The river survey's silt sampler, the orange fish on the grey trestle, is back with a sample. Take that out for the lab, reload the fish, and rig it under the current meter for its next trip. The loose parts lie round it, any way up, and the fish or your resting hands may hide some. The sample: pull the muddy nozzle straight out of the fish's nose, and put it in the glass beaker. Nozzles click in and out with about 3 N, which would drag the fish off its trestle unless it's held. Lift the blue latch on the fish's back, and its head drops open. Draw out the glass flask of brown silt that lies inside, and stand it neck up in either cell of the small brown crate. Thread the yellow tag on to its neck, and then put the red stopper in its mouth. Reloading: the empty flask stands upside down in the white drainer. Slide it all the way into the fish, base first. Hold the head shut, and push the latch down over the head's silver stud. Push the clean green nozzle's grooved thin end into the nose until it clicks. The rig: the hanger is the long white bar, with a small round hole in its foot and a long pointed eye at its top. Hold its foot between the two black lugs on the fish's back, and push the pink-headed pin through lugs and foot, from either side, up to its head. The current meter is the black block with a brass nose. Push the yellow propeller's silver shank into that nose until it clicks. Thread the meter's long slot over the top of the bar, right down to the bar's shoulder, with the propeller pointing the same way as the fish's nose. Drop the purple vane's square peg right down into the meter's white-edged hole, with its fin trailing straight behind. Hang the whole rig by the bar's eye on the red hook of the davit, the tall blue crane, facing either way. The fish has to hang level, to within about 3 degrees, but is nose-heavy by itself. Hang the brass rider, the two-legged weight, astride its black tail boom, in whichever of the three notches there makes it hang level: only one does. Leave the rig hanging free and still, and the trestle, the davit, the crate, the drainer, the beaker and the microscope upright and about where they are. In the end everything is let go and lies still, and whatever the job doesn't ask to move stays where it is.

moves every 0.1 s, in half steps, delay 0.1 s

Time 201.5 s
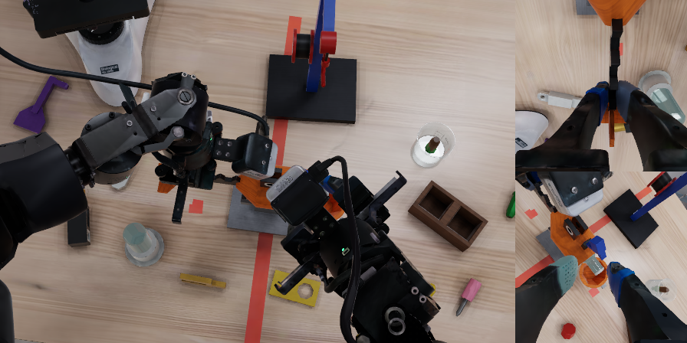C571 R515676306472571565580479557028e553654225 L482703317501600500485500401006e439637286

R516520496459546558500
R516520496459546560500
R516518496459546560500
R518518496459546560500
R516516498461546559500
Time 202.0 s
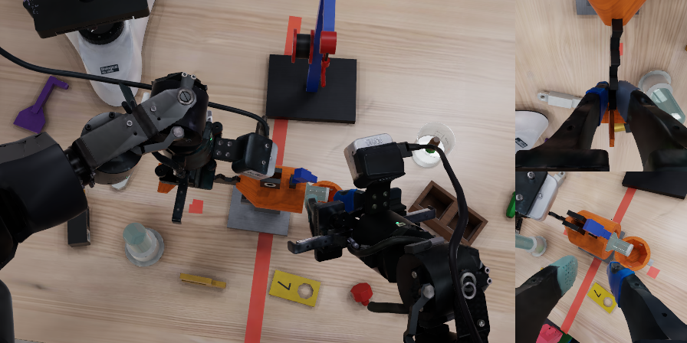C571 R519680305458573553591536523028e546657224 L482703317501600500485500401006e439637286

R516516498459548560500
R514518498457546562500
R514520502458546564500e495502507
R515524504458548564500e500500504
R517532506459544558500
